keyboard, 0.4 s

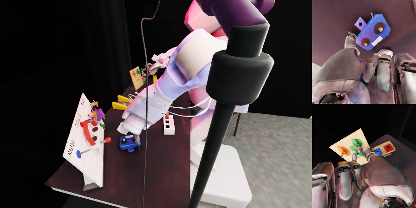R -121 438 1207, -93 12 36, 31 -30 90, 13, tips -47 -78 196, -45 -99 196, -28 -75 101, -8 -76 93, 11 -84 84. L -121 540 508, -33 94 -8, -25 -1 97, 90, tips -61 45 196, -62 152 196, -28 79 96, -7 80 91, 13 87 82. Camera 597, 0 55 83, 100 0 0

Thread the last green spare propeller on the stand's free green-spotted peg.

R> a5 f1 w1 x5 L> z2
